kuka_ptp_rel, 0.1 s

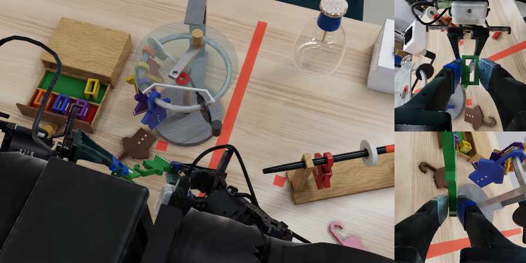R joints 9 30 -67 80 -22 -7 11, 217 50 98, 47 81 -36, 75 -15 64, 8. L joints -10 -77 66 105 15 3 -38, 149 95 185, 19 -90 -40, -76 12 -64, 18. Camera -49 -77 800, 43 14 -89, 31 -95 0

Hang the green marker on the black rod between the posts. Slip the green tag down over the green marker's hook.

R: GRIP(0.0)
L: PTP_REL {A1 -0.34, A2 0.49, A3 -0.13, A4 -0.26, A5 0.24, A6 -0.50, A7 0.13}
L: GRIP(0.0)
